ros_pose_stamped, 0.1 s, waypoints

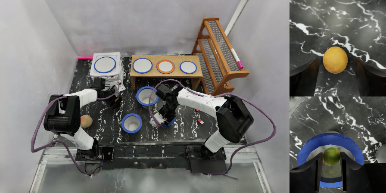R 176 -89 75, -29 27 -92, 65 76 2, 31. L 320 207 29, 30 -56 -77, -88 -48 0, 60. Camera -122 11 846, 51 2 -86, 0 -100 -2
right_pose: {position: {x: 0.1760, y: -0.0894, z: 0.0747}, orientation: {x: -0.335, y: -0.920, z: -0.080, w: 0.188}}
right_gripper: {position: 0.0308}
left_pose: {position: {x: 0.3200, y: 0.2073, z: 0.0291}, orientation: {x: 0.808, y: -0.482, z: 0.290, w: 0.174}}
left_gripper: {position: 0.0598}

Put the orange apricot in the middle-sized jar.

right_pose: {position: {x: 0.1744, y: -0.0878, z: 0.0726}, orientation: {x: -0.339, y: -0.918, z: -0.077, w: 0.192}}
right_gripper: {position: 0.0276}
left_pose: {position: {x: 0.3233, y: 0.2071, z: 0.0317}, orientation: {x: 0.806, y: -0.484, z: 0.293, w: 0.172}}
left_gripper: {position: 0.0482}
